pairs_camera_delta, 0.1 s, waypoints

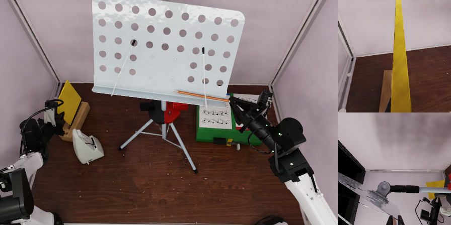R 193 -36 786, -65 -70 31, -9 48 87, 6. L -458 7 1105, 23 -64 73, 97 22 -11, 5. Camera 1113, 1 -53 -85

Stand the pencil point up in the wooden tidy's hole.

R: position x=-3 y=+2 z=+0 rotation rx=-0.4 ry=+0.6 rz=-0.2 grip=-6 | L: position x=-4 y=+11 z=+17 rotation rx=-6.5 ry=-1.3 rz=-0.6 grip=-5
